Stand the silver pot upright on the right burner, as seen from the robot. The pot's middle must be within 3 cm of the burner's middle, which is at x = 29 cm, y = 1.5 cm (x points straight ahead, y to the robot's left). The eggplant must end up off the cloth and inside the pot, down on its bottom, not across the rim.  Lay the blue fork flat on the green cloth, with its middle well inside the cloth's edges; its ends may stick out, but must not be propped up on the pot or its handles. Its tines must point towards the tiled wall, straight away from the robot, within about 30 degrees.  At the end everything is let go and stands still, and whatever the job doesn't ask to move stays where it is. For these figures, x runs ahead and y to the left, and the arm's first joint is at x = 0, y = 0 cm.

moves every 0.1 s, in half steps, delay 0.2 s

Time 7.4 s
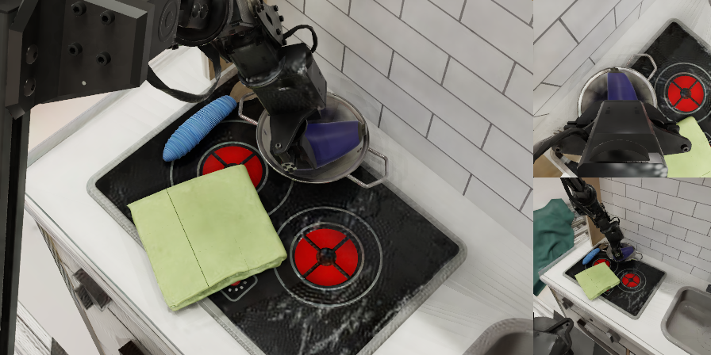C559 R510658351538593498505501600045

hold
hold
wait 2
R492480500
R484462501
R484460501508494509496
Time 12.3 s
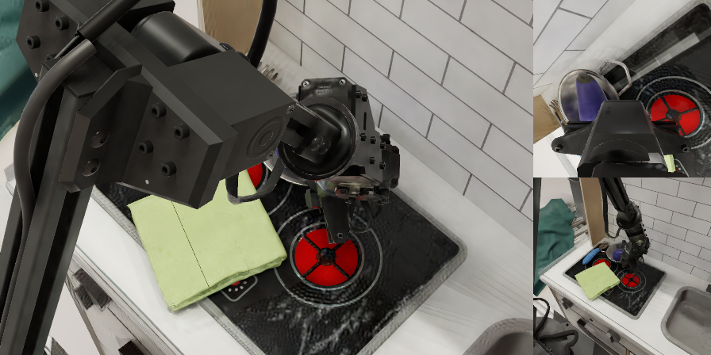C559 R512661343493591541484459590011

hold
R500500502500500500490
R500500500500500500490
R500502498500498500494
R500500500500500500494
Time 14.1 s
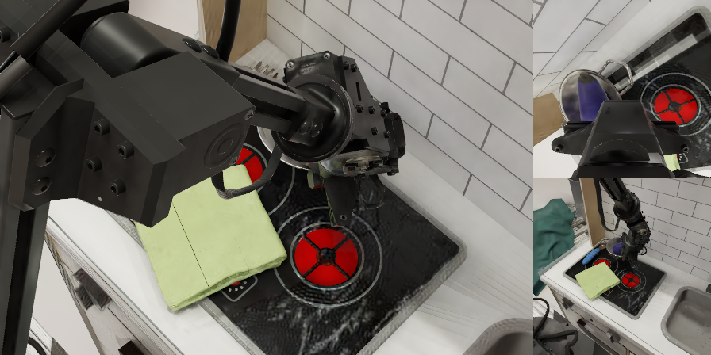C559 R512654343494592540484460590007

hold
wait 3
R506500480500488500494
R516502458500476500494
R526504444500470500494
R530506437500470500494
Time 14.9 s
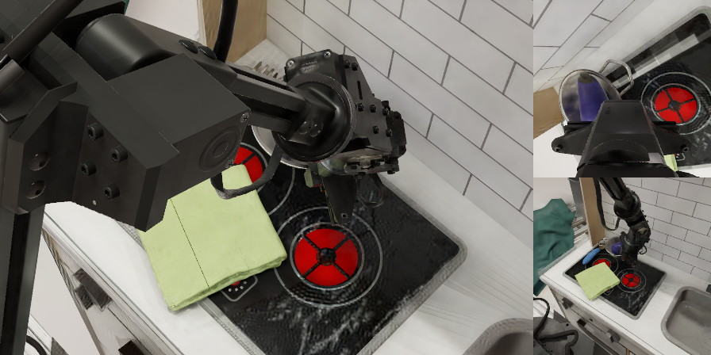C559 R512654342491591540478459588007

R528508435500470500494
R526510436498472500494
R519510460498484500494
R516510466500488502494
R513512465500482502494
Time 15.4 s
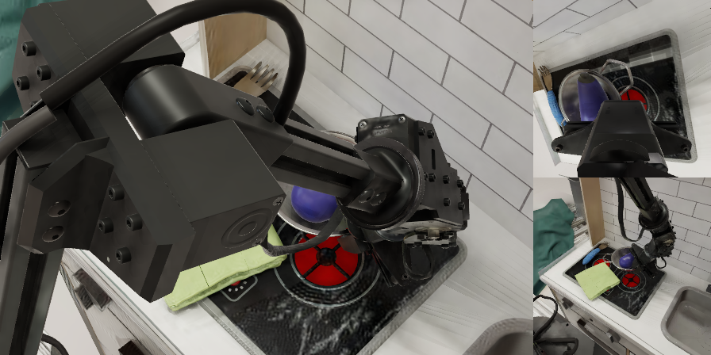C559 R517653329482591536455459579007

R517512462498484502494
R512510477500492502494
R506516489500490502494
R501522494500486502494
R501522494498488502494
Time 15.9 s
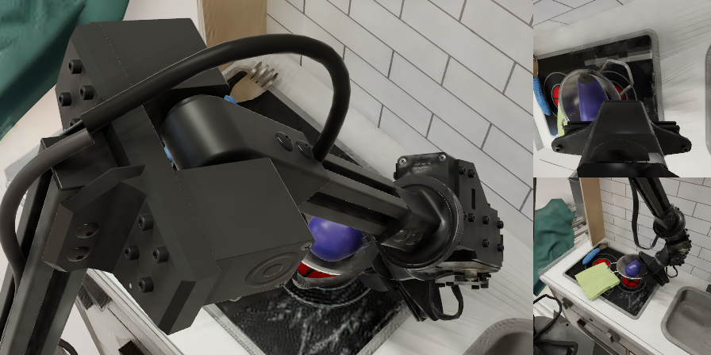C559 R521655322477591534445459573007

R501520494
R499520496
R500522498
R502524498
R502522498
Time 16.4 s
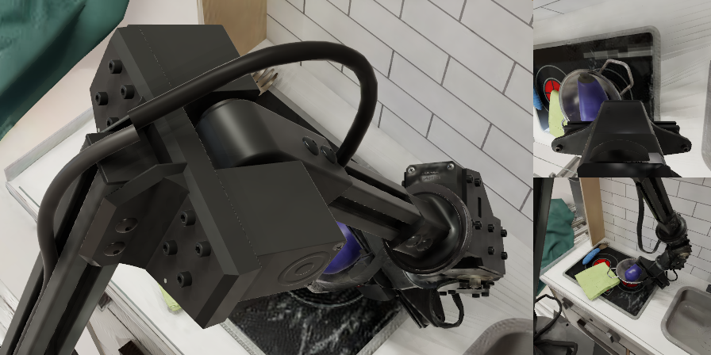C559 R520658321474591532441459569007

R502514500500500498515
R504510499502502498515
R504508499502502498513
R502508500
R502508500
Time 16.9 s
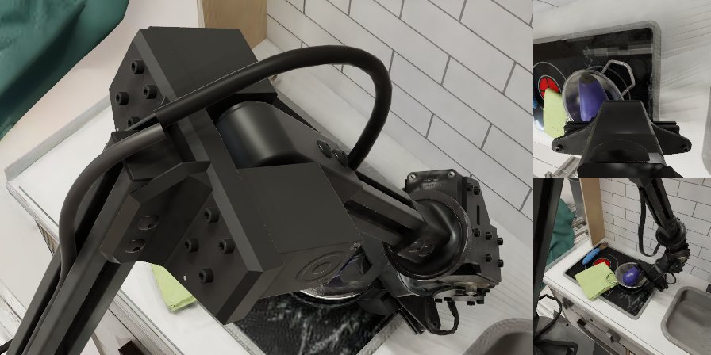C559 R520660320473591531440459568020

R502506500
R502506500
R500504500
hold
hold
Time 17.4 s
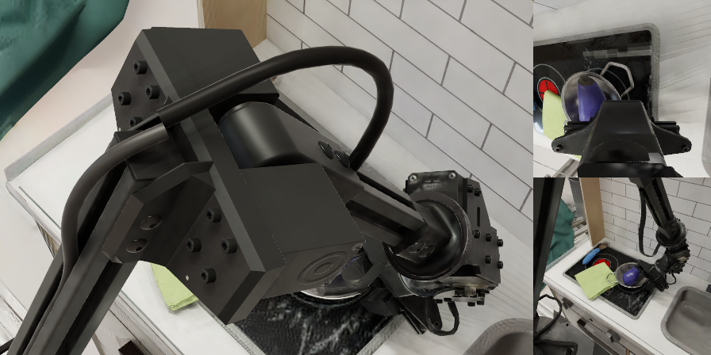C559 R520660321474591531440459569021

hold
R507476493
R511450486498500498500
R496432503490498492507
R481420526485494485507
R458446547487490486509
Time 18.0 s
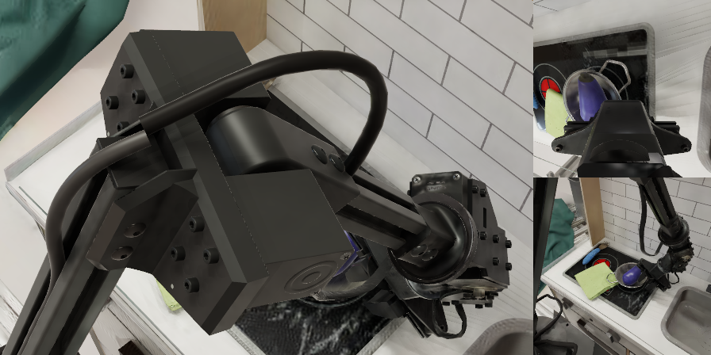C559 R521657319475592531442461571022

R443476560492488489506
R438496559490488492500
R462496536493490493500
R463494538492492491506
R456494545490494490506
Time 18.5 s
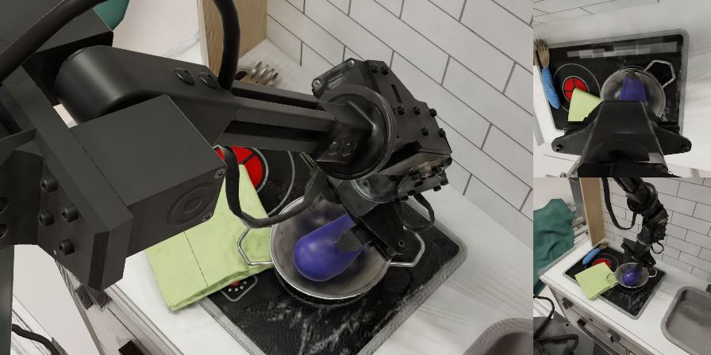C559 R513648329482596521436472572032

R444494558492490489500
R461494540496490493500
R465496539494492491505
R459496549492494489505
R446498559492490489500
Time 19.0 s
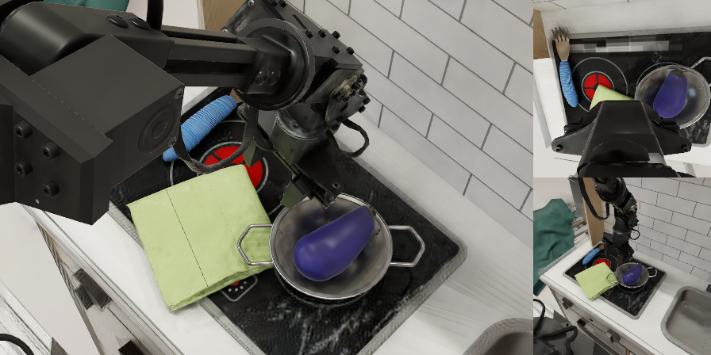C559 R503649338486598513433481572038

R461498540495490493500
R464512534493492493500
R466520535490496492500
R462524536491494494500
R464518534493492493500
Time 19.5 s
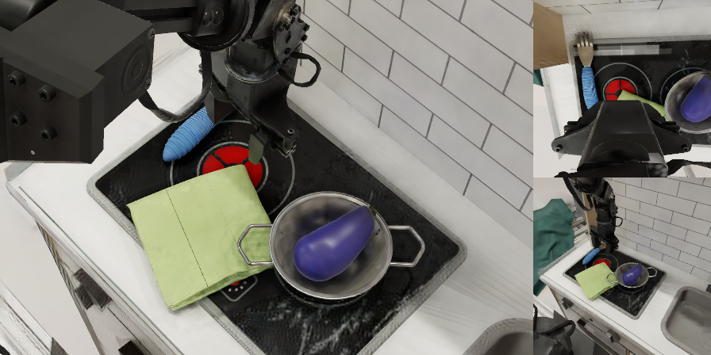C559 R496649348493599508431489572042

R476510521493494495500
R483510516495494497500
R484512513495496497500
R486512511495498495500
R486512511495498497500
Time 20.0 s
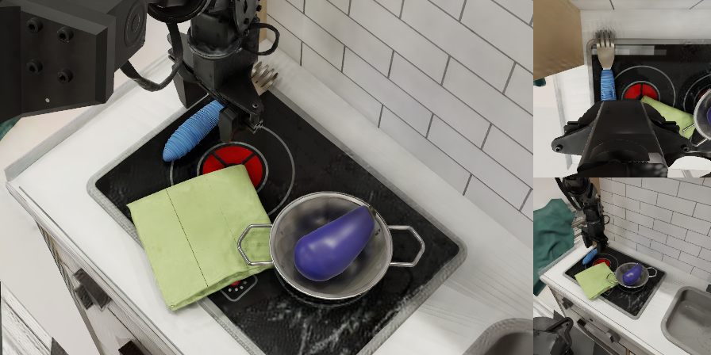C559 R490653355496600505429494570042

R487510509497496496500
R487508509497496496500
R487508509495498497500
R489508508
R493504505
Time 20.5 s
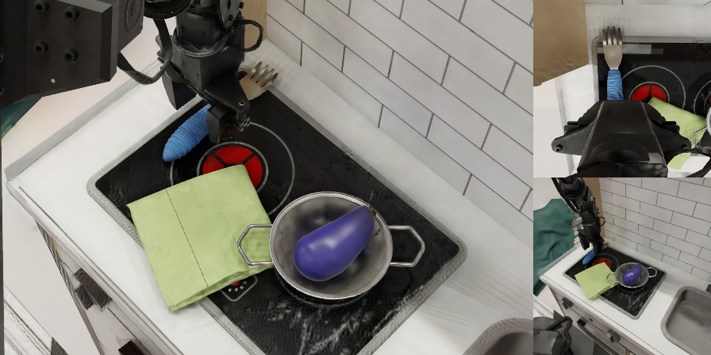C559 R488656357498600502428497569042

hold
hold
hold
hold
hold
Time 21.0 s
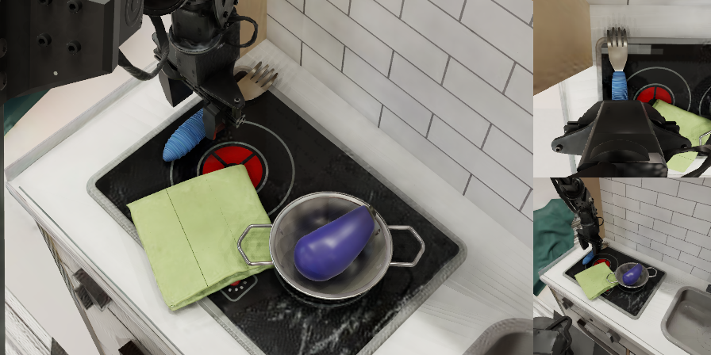C559 R487657358498600502428497569042

hold
hold
hold
R500520498
R500538498
R498542498
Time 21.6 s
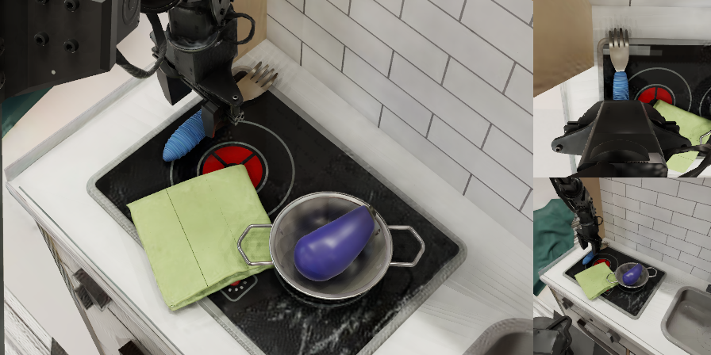C559 R487657358499600502428498569042

R500532498
R500516500502500500460
R500506500502498500460
R502500502502500500472
R502502502502500500477
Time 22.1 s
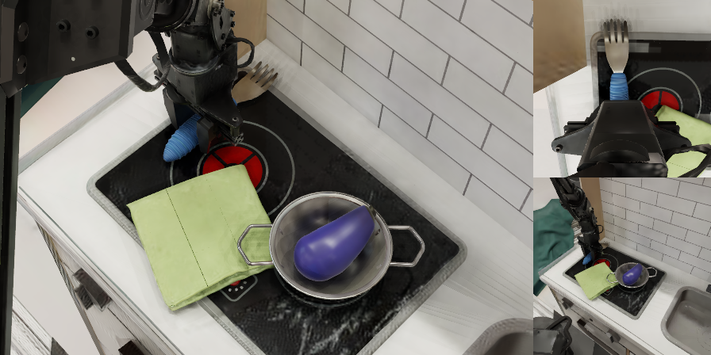C559 R487663357499600500428499569029

R500502500502498500478
R500500502502498500478
R502486502
R500470502
R500456500
R500442502
R500458502
R500480500
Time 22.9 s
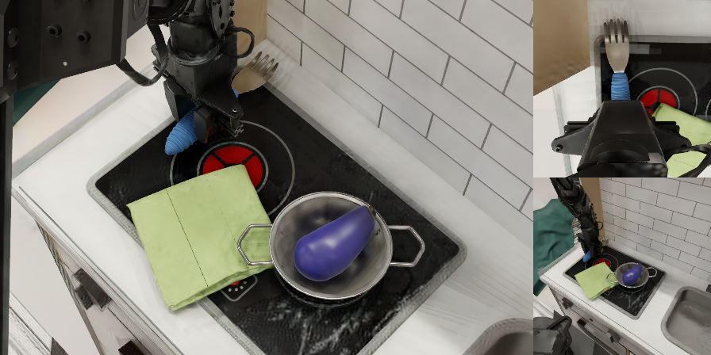C559 R487659358499600501427499569024

R500492498
R500492498
R500492498
R500492498
R500494500
hold
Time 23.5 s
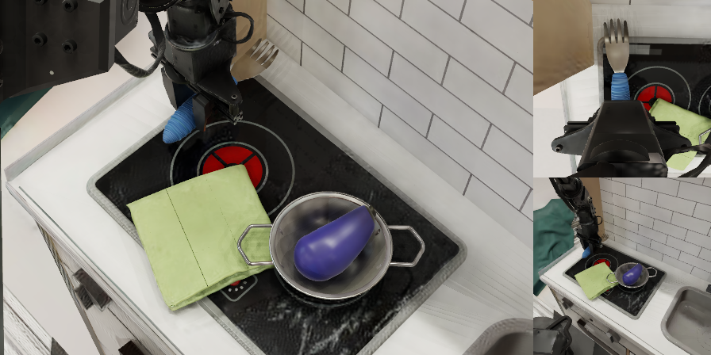C559 R487656358499600501427498569024

hold
hold
R500500478
R497502454500502498490
R495502434
R496502429
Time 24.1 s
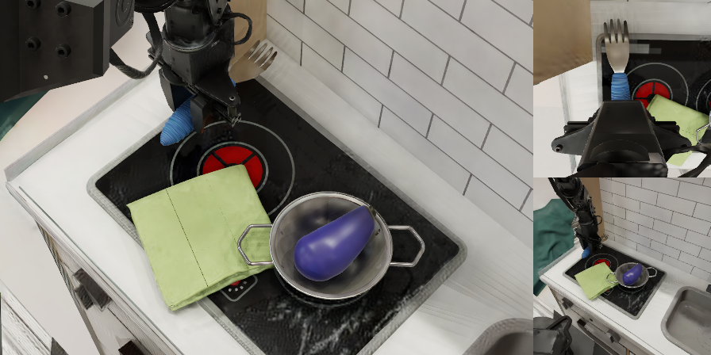C559 R486655355499600500427499569024

R498500437
R500500437502504500490
R498502439
R499502443
R501502463
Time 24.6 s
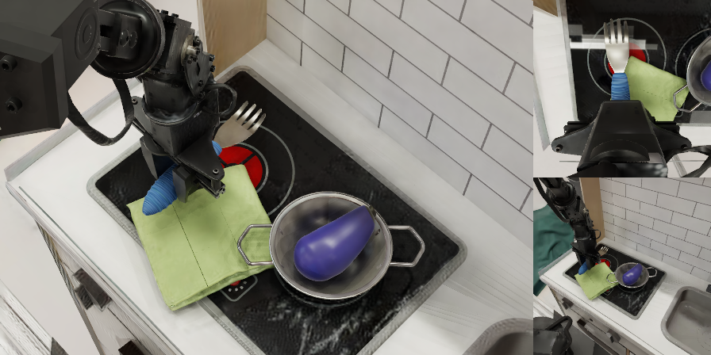C559 R483655339499600499428500569024

R502506471
R501510475
R501512475502504502490
R502510481
R504506489
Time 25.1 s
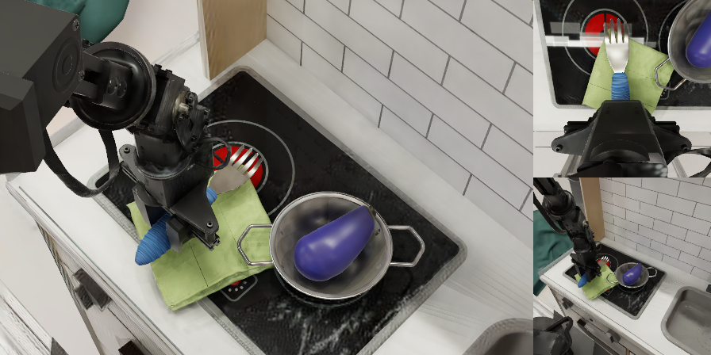C559 R483657329499600499428500569024

R501508496
R502512502
R502516502
R500520500
R500520498
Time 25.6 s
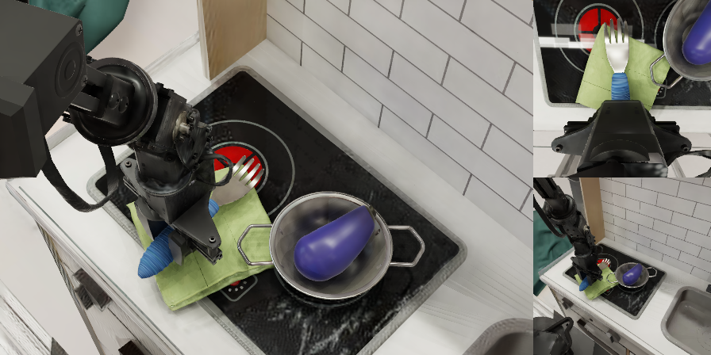C559 R483658328500600501427499569024

R499514496498502500514
R500510498498502500514
R500508498500504500512
R500506498
R500506498
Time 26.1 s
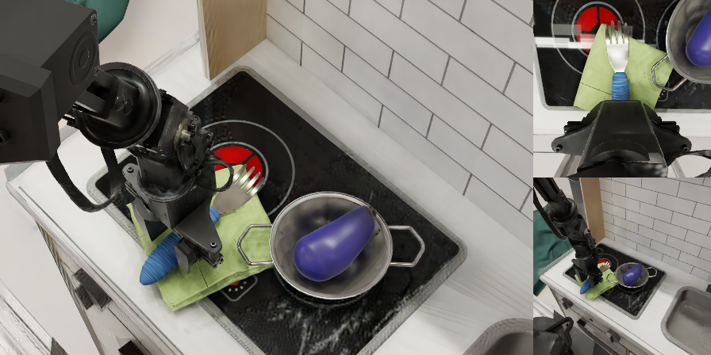C559 R483660328500600501427500569035

R500506498
R500506498
hold
hold
hold
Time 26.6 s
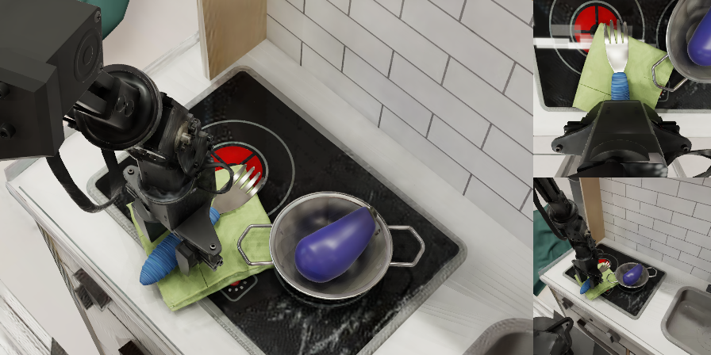C559 R483661328500600501428500569036

hold
R500484500
R500468500
R497448505
R494432509
R484422523502498500514
R475418538504498499514
R473428538506496499515
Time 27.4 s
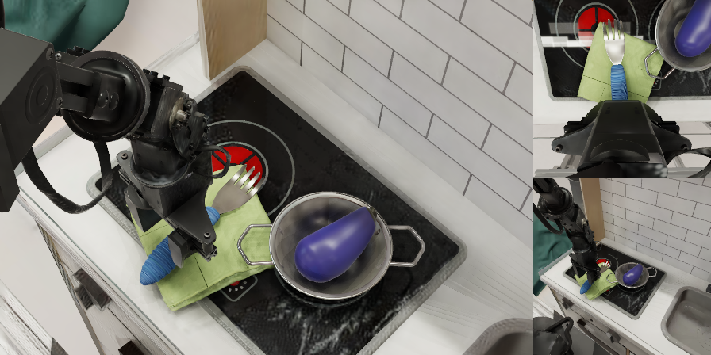C559 R483652327499600498430501571039

R476440531506496499508
R485464517502498500505
R494482511
R496492503
R496492503
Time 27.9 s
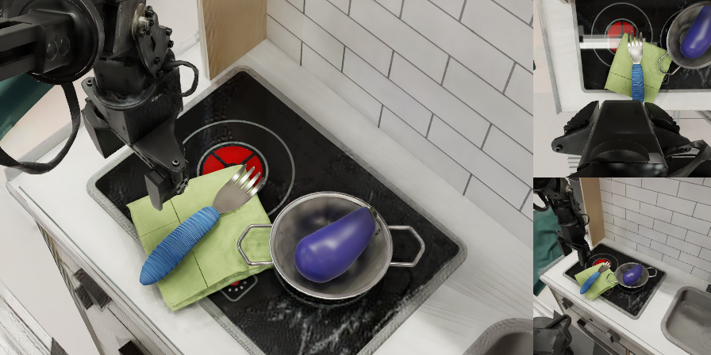C559 R478640333500600500429499571055

R498494502
R498494502
R498494502
R498494500
hold
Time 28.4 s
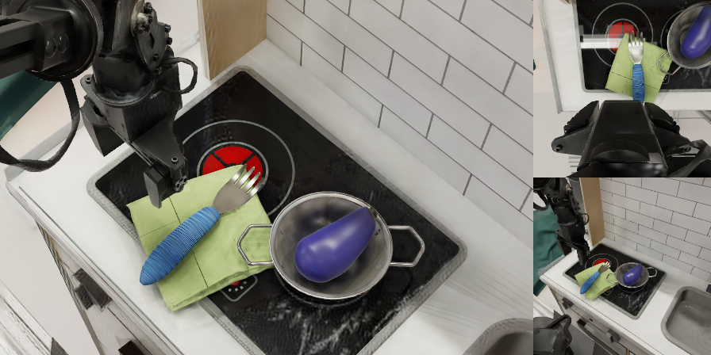C559 R478640333499600500429500571055

hold
hold
hold
hold
hold
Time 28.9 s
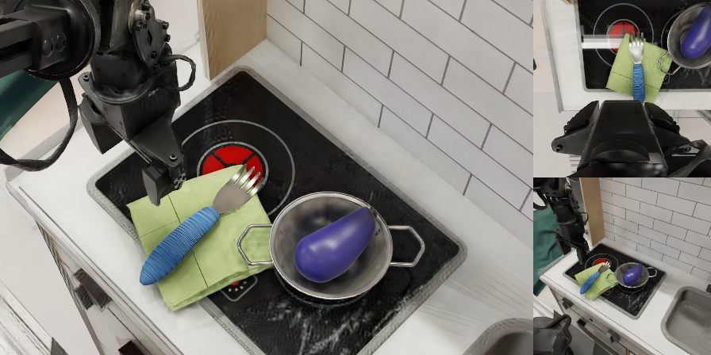C559 R478639334500600500429499571055

hold
hold
hold
hold
hold
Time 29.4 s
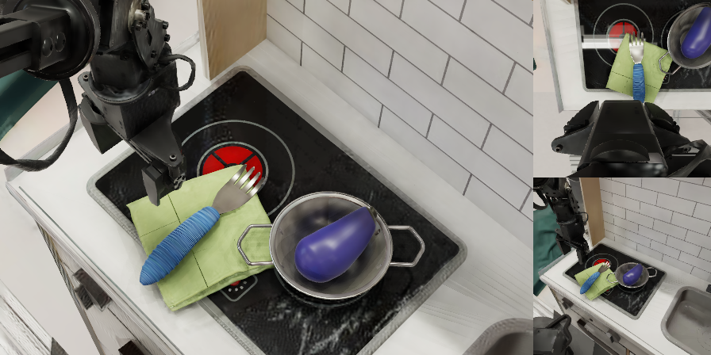C559 R478639334500600500429499571055

hold
hold
hold
hold
hold
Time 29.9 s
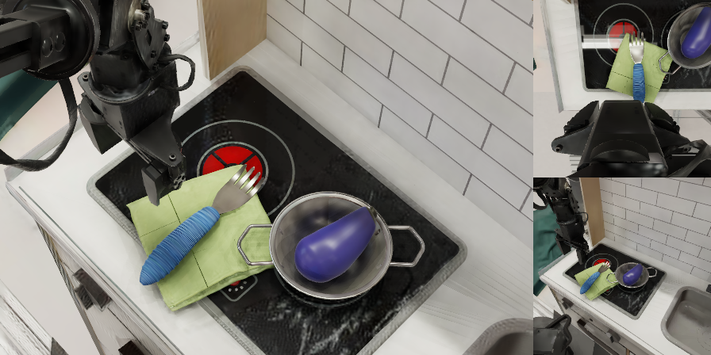C559 R478639334500600500429499570055

done
